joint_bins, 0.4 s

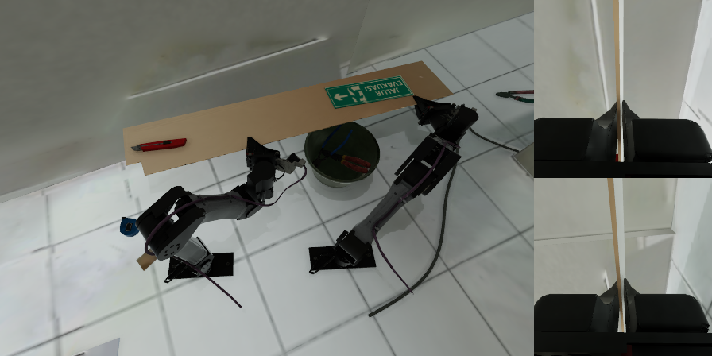R joints -48 134 93 37 -54 91, 501 -552 189, 99 10 -4, -5 6 -100, 4. L joints -52 86 34 48 -50 89, 338 42 220, 100 -4 -4, -4 4 -100, 3. Camera -173 11 945, 46 -1 -89, -6 -100 -2

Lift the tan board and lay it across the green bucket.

110 127 122 135 117 129 0 108 136 131 134 114 128 0
